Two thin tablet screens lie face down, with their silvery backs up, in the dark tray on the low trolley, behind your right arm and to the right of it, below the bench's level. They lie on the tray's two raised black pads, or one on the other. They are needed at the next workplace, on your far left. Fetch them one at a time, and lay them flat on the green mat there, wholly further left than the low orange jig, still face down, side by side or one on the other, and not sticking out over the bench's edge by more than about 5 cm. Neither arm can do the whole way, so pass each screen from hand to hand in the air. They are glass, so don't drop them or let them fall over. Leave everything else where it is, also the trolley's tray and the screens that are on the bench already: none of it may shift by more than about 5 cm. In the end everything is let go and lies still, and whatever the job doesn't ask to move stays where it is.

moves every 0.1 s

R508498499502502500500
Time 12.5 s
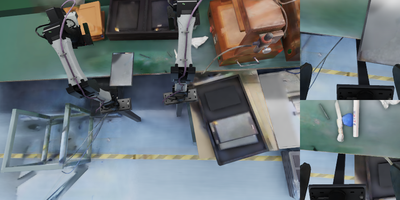C574 R517698391495589546600501507087 L384697376493588546599502512087

R515495499504504499500
R527493493507508498500
R536489487509511498500
R535486484510511498500
R534483482511512497500
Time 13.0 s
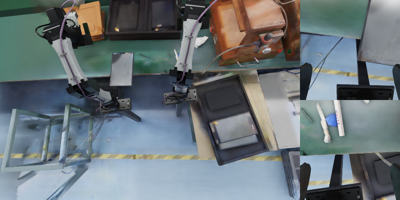C574 R529697386505586550600499492087 L384697376493588546599502512087

R532485481510511497500
R532488480509512498500
R532488479509513497500
R531488477509513497500
R528488478509512497500
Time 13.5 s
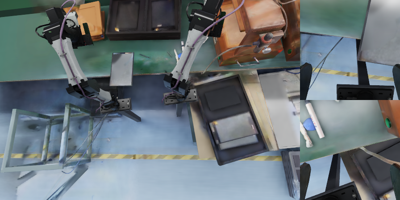C574 R544694376519582554595497470087 L384697376493588546599502512087

R529488477508512496500
R528488476508512496500
R526490478507512496500
R526491476507512495500
R526491475507513495500
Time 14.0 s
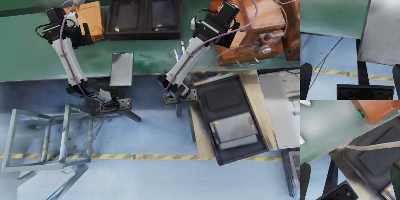C574 R555692365533578553588496452087 L384697376493588546599502512087

R525491476507512495500
R526492475506512495500
R526493475506512495500
R526494475505512495500
R526495475505512494500
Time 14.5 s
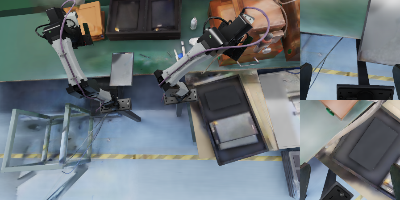C574 R566692351547576546573496432087 L384697376493588546599502512087

R526495474505512494500
R527496472504512494500
R527496471504512494500
R527498470504512495500
R528500470503512495500
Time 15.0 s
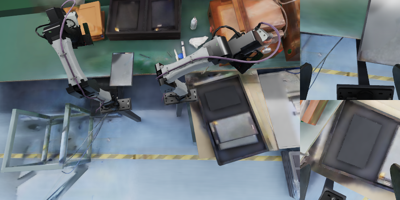C574 R576693335559573534554496416087 L384697376493588546599502512087

R522499480503507496500
R522502480502506496500
R524504476503507497500
R527507469502510497500
R523504477502507497500
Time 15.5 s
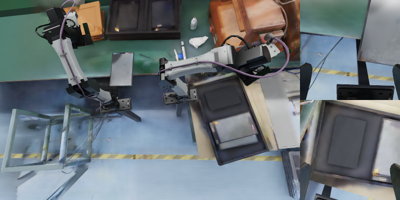C574 R583696323564572526541496409087 L384697376493588546599502512087

R522505477502506497500
R522505474502507497500
R524507466502509497500
R520506475502506497500
R520507475502505497500
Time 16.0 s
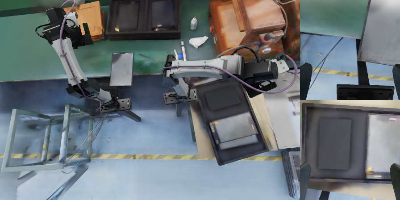C574 R589700310567573517526498404087 L384697376493588546599502512087

R520507473502505496500
R522509465502507496500
R519507473502505497500
R518507473502505496500
R518507471501505496500
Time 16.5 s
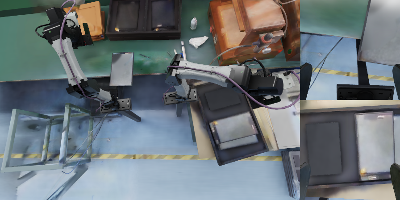C574 R594705297569572510515499401087 L384697376493588546599502512087

R518509464501507496500
R517508471501505496500
R514509475502504497500
R511508479502502497500
R510507479502502497500
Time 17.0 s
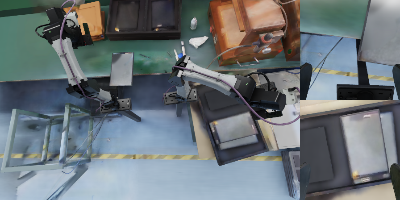C574 R597709286569572504505500400087 L384697376493588546599502512087

R509507482501502498500
R508506486
R507505489501500498500
R506503491
R505504493501500498500
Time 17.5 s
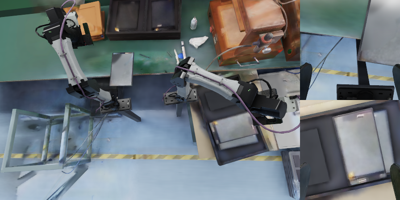C574 R598712280569572501501501400087 L384697376493588546599502512087

R504504493501500499500
R504505492
R503505491502501499500
R504504493
R504502497
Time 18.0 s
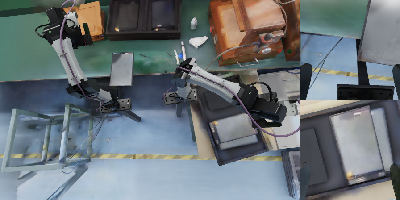C574 R598714277569573500498502400087 L384697376493588546599502512087

R504501499
R504501500
R504501500
R504501500
R503501500
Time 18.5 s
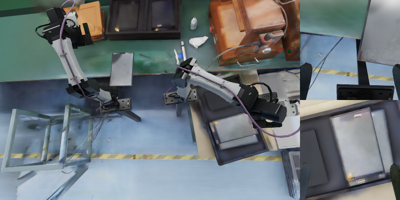C574 R598714277569572500499502400087 L384697376493588546599502512087

R502501500
hold
hold
hold
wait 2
R505504491493502500500
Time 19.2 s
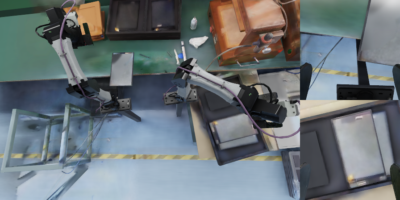C574 R599714277570571502499503400087 L384697376493588546599502512087

R510508483485505499500
R512522485479506501487
R513532490476506502487
R511525494478504502492
R510519494477505500490
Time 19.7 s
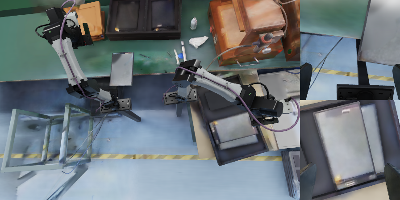C574 R602728277565575489498487401073 L384697376493588546599502512087

R511515493476505498490
R509522497477505499493
R507523499477505499490
R508522498477505498490
R508523498477505499493
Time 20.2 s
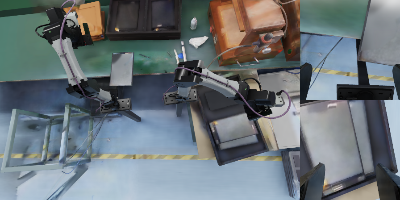C574 R603743280562574473499467406055 L384697376493588546599502512087

R507525499477505499489
R506528500477506499490
R504528501477506499493
R502526501477506499490
R501524501477506498490
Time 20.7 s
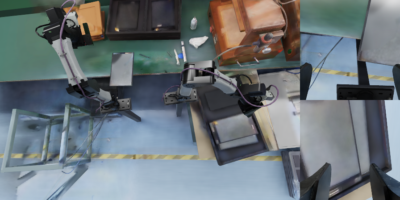C574 R602759285558571460502449414042 L384697376493588546599502512087

R500523502477506497493
R501510499482505496500
R499509499483505496500
R497511501482505496500
R493522506480504498500
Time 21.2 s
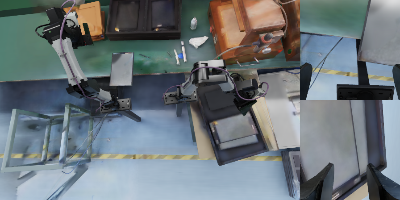C574 R600772289556563447504434425035 L384697376493588546599502512087

R492517504484504499500
R492514503485504499500
R495512502486503497500
R492522507486502499500
R489520505488501501500
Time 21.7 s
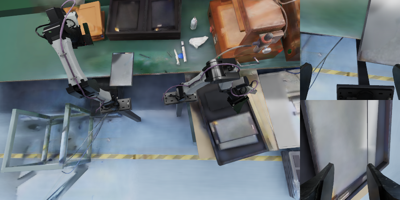C574 R596785294554560441510426434035 L384697376493588546599502512087

R491517502490502501500
R495512500492502499500
R495513500492502499500
R495513500493502500500
R497507500493502500500
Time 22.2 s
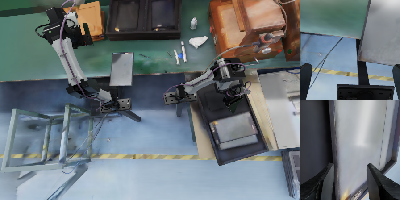C574 R593795295552560439514424437035 L384697376493588546599502512087

R498503498493502499500
R500501498493502499500
R500501498494502499500
R500501498494502500500
R501500498494502500500
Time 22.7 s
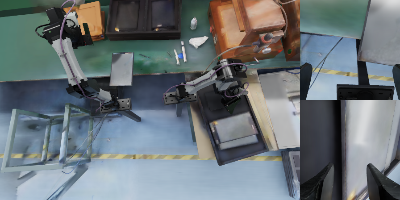C574 R591799295551560439515424437035 L384697376493588546599502512087

R501501498494502500500
R501499498494502500500
R501497498494502500500
R502495498494502499500
R503494499494502499500
R503494498494502499500
R503494498494502499500
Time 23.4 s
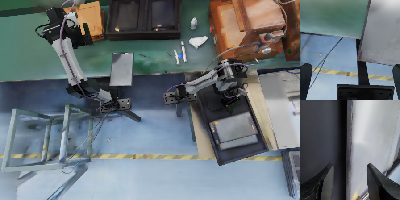C574 R591800295551561439516424438035 L384697376493588546599502512087

R502494498494502499500
R501495498494502499500
R499496498495502500500
R498497498497502500500
R498498498
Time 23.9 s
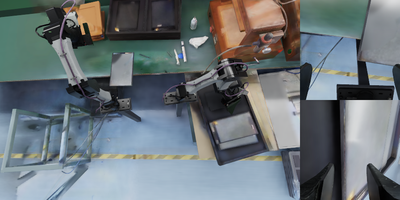C574 R592799295551557435514420441035 L384697376493588546599502512087

R498500499
hold
hold
hold
R502502499501499500500
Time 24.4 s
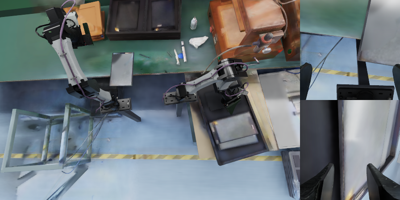C574 R591799295550556434514420442035 L384697376493588546599502512087

R506502498501498499500
R508506495
R509510491501498498500
R510513487502498498500
R510513485502498498500
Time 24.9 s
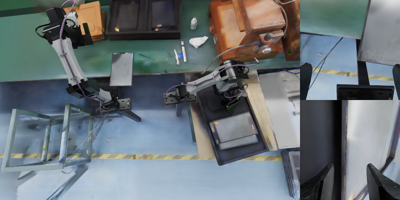C574 R591802292549556433516419444035 L384697376493588546599502512087

R511510486503498497500
R513508488503497497500
R512506489504498496500
R511506489503498497500
R509504492503498497500
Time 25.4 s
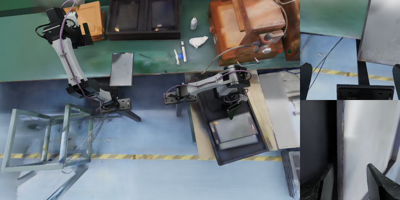C574 R592804287548556433516419444035 L384697376493588546599502512087

R508504495503498497500
R506502498503498498464
R504502499503499498464
R502495500503499499481
R501489501503499501488
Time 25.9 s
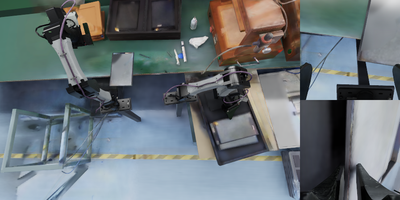C574 R592805286548557433517419444013 L384697376493588546599502512087

R502478500503498501488
R503468499503497501488
R503465495503497501490
R504466491503497501490
R502468489503497503491
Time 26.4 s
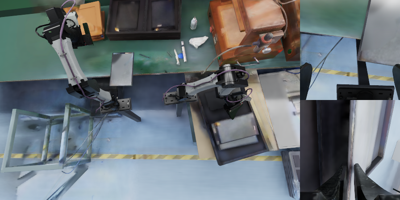C574 R593794284547557433517419443007 L384697376493588546599502512087

R500467489503498503492
R502463492503498501494
R503461496503497499495
R503469500503496499500
R503476501503496498500
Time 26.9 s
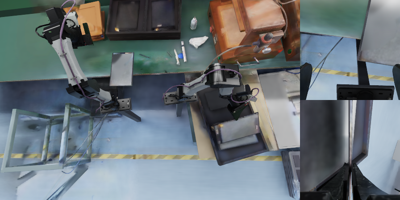C574 R594781281547557433515420442003 L384697376493588546599502512087

R503484500502498497500
R503488499501498497497
R503490499501499497497
R504489499500499496497
R505488499500499495497
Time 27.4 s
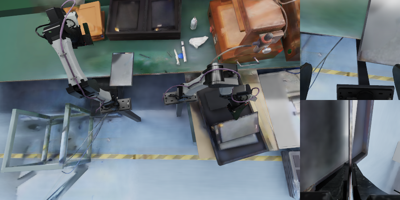C574 R594781281547559434518421441003 L384697376493588546599502512087

R505488498500499495497
R506488498500499495497
R506490498500499495497
R505494498500500496497
R503497499
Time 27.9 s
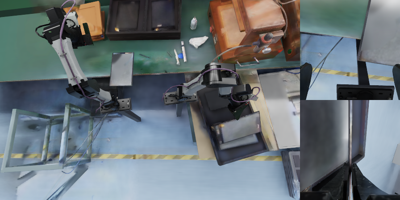C574 R595778281549558435516420442003 L384697376493588546599502512087

R502499500
R502499500
hold
hold
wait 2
R491496501500499505497
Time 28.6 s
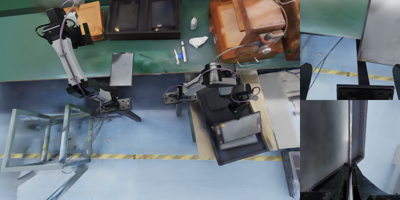C574 R595777281550557435515420442003 L384697376493588546599502512087

R482492503499499509497
R476480507499497510497
R473473510498496512497
R473472512498495512497
R476471515497493512497
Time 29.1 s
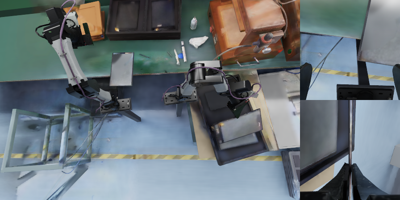C574 R591766282551557436517420442003 L384697376493588546599502512087

R477472516496492512497
R476471516496492513497
R480482511496494512497
R482481511496494511497
R485476512496493510497
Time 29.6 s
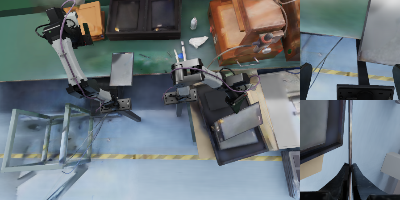C574 R587753288555558440525420446003 L384697376493588546599502512087

R487465516496491509497
R492468513496493506497
R494466513496492505497
R491466513496491507497
R489460515496489507497
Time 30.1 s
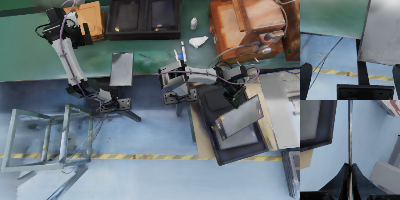C574 R584740293560558444532419450003 L384697376493588546599502512087

R493466513497491505497
R492466514497490505497
R488468515497489507497
R486462517497487506497
R489467513497490504497
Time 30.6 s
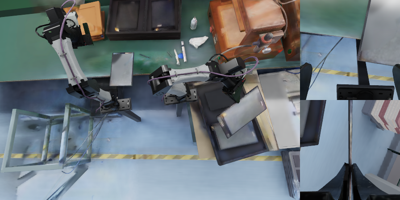C574 R581725298567556451536418456003 L384697376493588546599502512087

R487467513497489504497
R484469513497488506497
R481463515497486506497
R485468512498488504497
R483469512497487504497 L500499503501499500500
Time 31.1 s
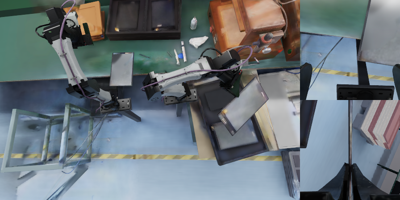C574 R577712303573554459540417462003 L384697376493588546599502512087

R479471512497486505497 L500499505503498499500
R476466515497483505497 L500498508504498499500
R481471511498487504497 L500498508504497499500
R479471510498486503497 L501499512505496498500
R476473510497484504497 L502500517507495496500
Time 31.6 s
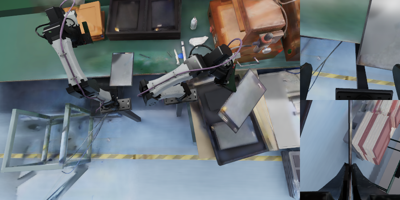C574 R571701306579553469544416469003 L383696377492587548599502513087

R473469513498481503497 L504501521508494495500
R470464513499478500497 L507503524510493493500
R468465512499477500497 L510504528511493492500
R473475511498480501497 L510503525511494492500
R472476512498477501497 L513499527513494492495
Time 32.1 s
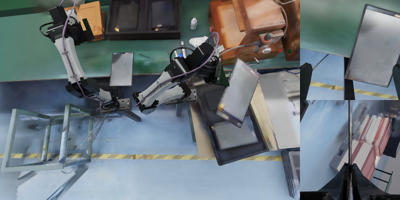C574 R559686310588547491545413479003 L384700385493584553597495522086

R473478514498475501497 L514498529515493490495
R471476516499472499497 L517498531516493489495
R471473519500470496497 L518496531517493488500
R474476523500468496497 L519493531518493488500
R477478525501468496497 L519492531518493487500
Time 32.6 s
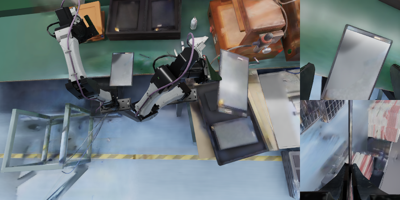C574 R549676315589542519544410493003 L389705394496579562594481529081

R481479528501469495497 L520491530518493486500
R482479528502470494497 L520490530518494486500
R484478532503471494497 L522489528518494486494
R485475537505469493497 L522488527518495485494
R487473541506469492497 L523487525518495485494
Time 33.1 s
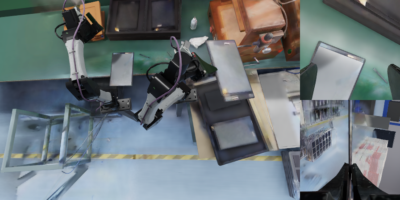C574 R543671324580537547539408506003 L394708403501571571587464534076

R488470546507468491497 L522486525518495485500
R489465550510469489497 L523485523518496484500
R490462554512469488497 L523484522518497484500
R493466544511476490497 L518482516515498488500
R493470547510476491497 L518480515515499488500
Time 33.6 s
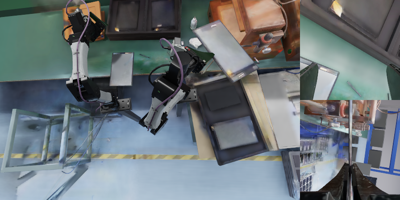C574 R539664338564527572528405511003 L400711409507562578578448535074

R493472550509477492497 L519480514515499488500
R495474548508479493497 L518482511513499489500
R493474553509477492497 L519483510513500488494
R493475557510476492497 L520482510514500488494
R491476555510477492497 L518483508513500488500
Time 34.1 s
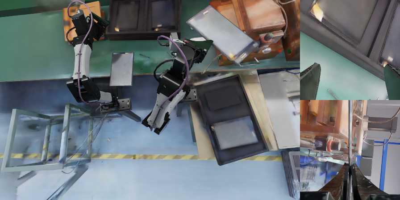C574 R538662349551521584521403512003 L404711412510555583571438533069

R489475557510477492497 L520482507513500488500
R487474558511477492497 L519480507513500488500
R488475555512479492497 L519480506513501488500
R487479554512480493497 L519479506513501488500
R482482555513478493497 L519479505513501487500
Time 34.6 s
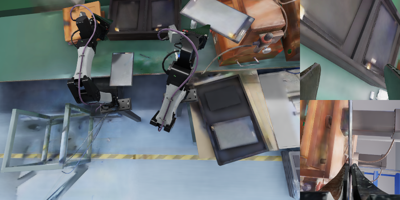C574 R536662369530515594514402511003 L410713414515548586561427530068

R478482555513477493497 L520479504513502487500
R476485554513477493497 L520479502513502487494
R474486552513478493497 L519478502513502487495
R472488550514478494497 L519478501513502487500
R477484536513483495497 L515477501512502490500
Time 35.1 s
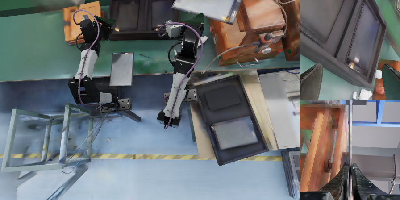C574 R530668387510511599509401510003 L414714415520541589551418526064

R475485533513484495497 L516477499511503490500
R472487532513483495497 L517477498511503490500
R467494537513481495497 L519479497511503488500
R474492530511484496497 L516480497510503490500
R472496528510485496497 L515480497511503490500
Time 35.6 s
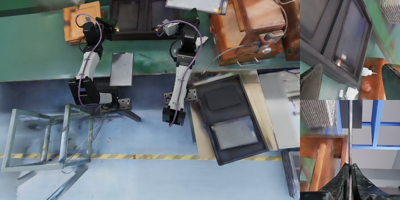C574 R524673397498507600507400507003 L418714415524535591543413523064

R469496526511485497497 L515478496511503490500
R462500527512483497497 L518479494511504488500
R469494522512486497497 L515478495510504490500
R469496520511486497497 L515477494511504490494
R467496518512486498497 L515477493511504489494
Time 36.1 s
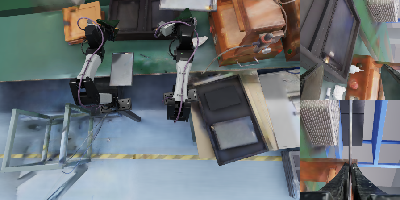C574 R516683406485506599505400507003 L422714414528528592533408519060

R461501520512485498497 L518479491511504488500
R466499516510487499497 L515479493510504490500
R465500514510488499497 L515477492510504490500
R464498511511488499497 L514476491511504490500
R459502512510487499497 L516478489510505489500
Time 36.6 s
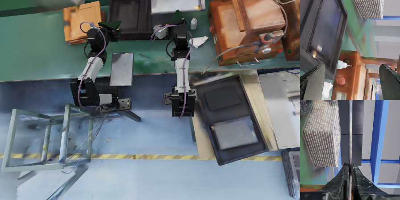C574 R506691411474504596504400506003 L425713412531523592525404515058

R468500510509490500497 L514479490509505490500
R468500509508492500497 L514478490510505490500
R466499507509493500497 L515478488510505489500
R460503508508492500497 L516479486510505488500
R469501506507494501497 L514478488509505490500
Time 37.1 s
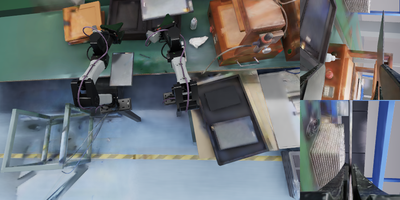C574 R491702414462506592502400507003 L429714410536516592513402512058

R470500505506495501497 L513478488509505491494
R470496503506495501497 L512479488509505491494
R467496503506494501497 L512482486508505492500
R469498503505494501497 L511483487508505492500
R475498503505495501497 L510482488508504493500
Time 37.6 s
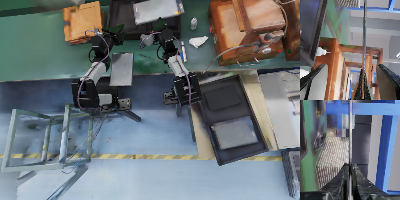C574 R481707415457508590501400509003 L431714407539512591506401510053

R483494502505497501497 L509481490508504495500
R484491502505497501497 L508483490507504496500
R484490501505497501497 L507484491507503497500
R483491501505496501497 L508486490506503497500
R483491502505495501497 L508488490505503497500
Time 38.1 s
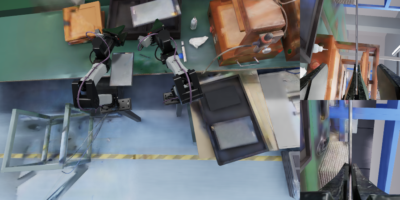C574 R477709414455510589500401511003 L433714406540510591504401510053

R484491502505496501497 L507487491505503497500
R483491502505495501497 L505488491506503497500
R482491501505495501497 L506488492506503497500
R485489501505496502497 L506487492506503497500
R487487501506496502497 L505485493506503497500
